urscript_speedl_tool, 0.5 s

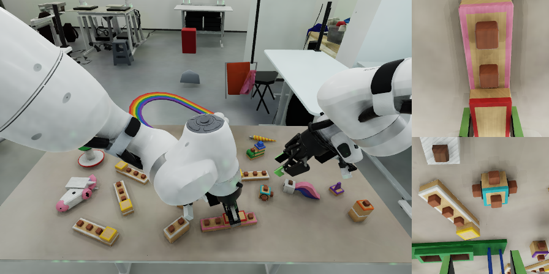R 225 462 459, -51 85 14, -27 -1 -96, 54. L 94 551 347, 25 97 5, -17 0 99, 31. Camera 584, 1 61 79, 100 -2 0

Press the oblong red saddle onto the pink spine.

speedl(in_tool([0.000, 0.000, 0.000, 0.00, 0.00, 0.00]), a=5) # right
rq_move(86) # right
speedl(in_tool([0.002, 0.000, -0.001, 0.00, 0.00, 0.00]), a=5) # left
rq_move(91) # left
